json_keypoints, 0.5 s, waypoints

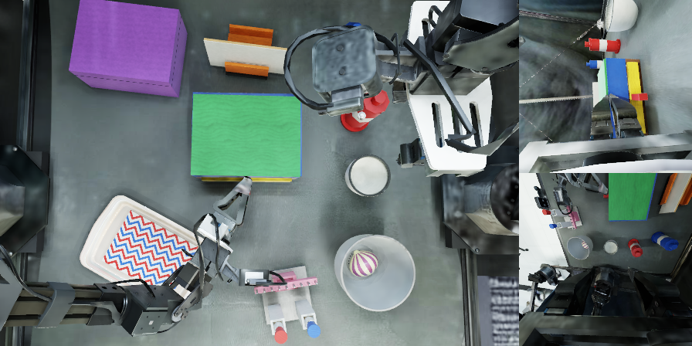R 78 -170 319, -17 -2 -98, 98 -3 -17, 62. L 27 3 95, 81 -55 -19, -22 1 -98, 0. Camera -5 -1 700, 8 -3 -100, 0 -100 3
{"right": {"points": [98.7, -168.1, 436.7, 37.8, -169.4, 325.6, 118.2, -171.6, 311.5]}, "left": {"points": [-70.0, 69.0, 117.5, 25.3, 2.9, 85.3, 29.6, 2.7, 104.8]}}

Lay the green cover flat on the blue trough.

{"right": {"points": [98.7, -168.1, 436.8, 37.6, -169.3, 325.7, 118.4, -171.7, 311.6]}, "left": {"points": [-85.5, 68.9, 158.0, 7.6, 3.7, 113.4, 17.6, 3.6, 156.8]}}
